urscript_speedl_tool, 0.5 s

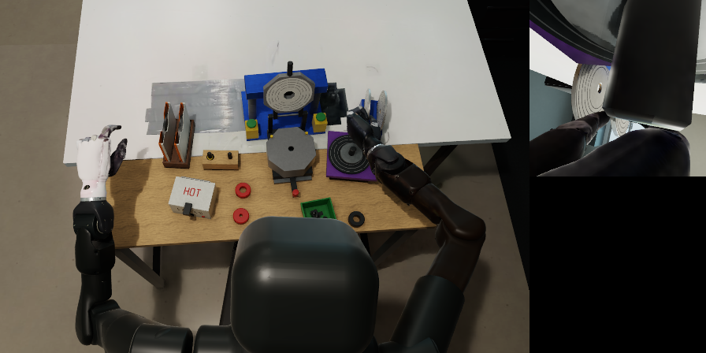R 295 1080 650, 40 48 78, -92 20 35, 16, tips -19 88 180, -20 124 190, -27 87 128, -44 92 126, -64 97 121. L -328 939 511, 40 44 81, -23 -80 55, 26, tips -2 103 163, -4 153 169, 13 111 115, 30 104 112, 46 110 111. Camera 1180, 1 92 40, 100 -1 0

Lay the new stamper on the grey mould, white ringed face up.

speedl(in_tool([-0.001, -0.076, -0.080, -0.22, 0.02, 0.02]), a=5) # right
rq_move(201) # right
set_thumb([0.000, 0.000, 0.000]) # right
set_index([0.000, 0.000, 0.000]) # right
set_middle([0.000, 0.000, 0.000]) # right
set_ring([0.000, 0.000, 0.000]) # right
set_little([0.000, 0.000, 0.000]) # right
speedl(in_tool([0.000, 0.000, 0.000, 0.00, 0.00, 0.00]), a=5) # left
rq_move(166) # left
set_thumb([0.000, 0.000, 0.000]) # left
set_index([0.000, 0.000, 0.000]) # left
set_middle([0.000, 0.000, 0.000]) # left
set_ring([0.000, 0.000, 0.000]) # left
set_little([0.000, 0.000, 0.000]) # left
